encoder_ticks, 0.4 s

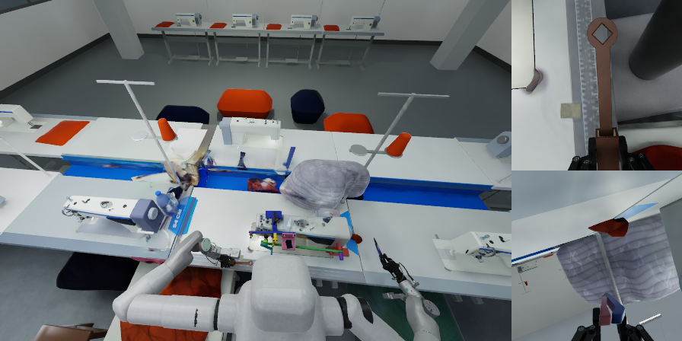R joints -59 50 36 -72 -104 10 -55, 257 -611 110, 95 18 -27, -10 95 28, 17. L joints -21 83 46 -120 -20 15 -59, 250 213 64, -8 -49 -87, -99 15 1, 23. Camera -42 72 1210, 64 0 -77, -1 -100 -1
1378,2614,2458,1230,868,2162,1426,17,1810,2990,2574,685,1824,2222,1371,23

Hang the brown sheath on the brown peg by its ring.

1399,2644,2499,985,1070,1940,1232,3,1810,2989,2574,686,1824,2222,1371,11
